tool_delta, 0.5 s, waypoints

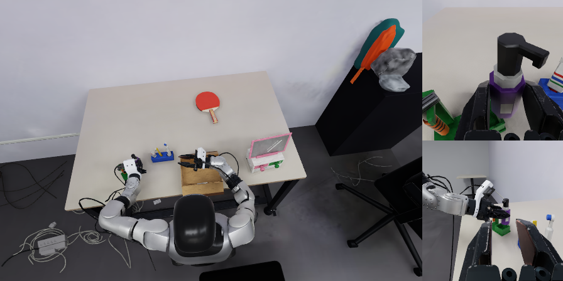R -142 870 452, -99 -8 7, 7 0 100, 25. L -374 960 496, -21 30 93, 98 -1 22, 30. Camera 1051, -1 84 54, 100 1 0

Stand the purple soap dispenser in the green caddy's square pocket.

R500500500500500500499 L491483503510500497470
